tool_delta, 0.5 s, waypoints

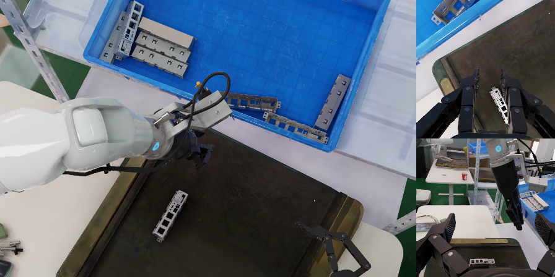R 96 755 143, -79 11 60, 59 -14 80, 99. L -8 945 393, 33 88 34, 53 12 -84, 28. Camera 1285, 0 92 39, 100 0 0

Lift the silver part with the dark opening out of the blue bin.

L597480478495520525498
